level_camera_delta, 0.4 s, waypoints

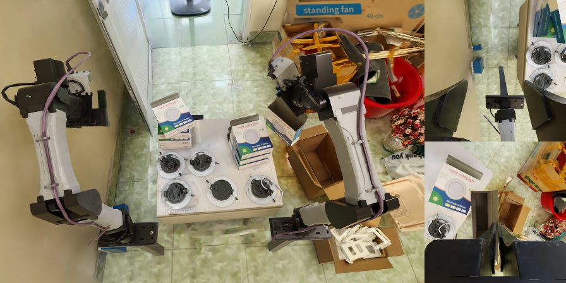R 220 626 478, -21 72 66, 73 -32 60, 3. L -384 656 433, -2 87 49, 100 0 3, 87. Camera 962, -2 87 49, 100 2 0

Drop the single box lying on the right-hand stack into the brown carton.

R586511512506573502498 L500500500
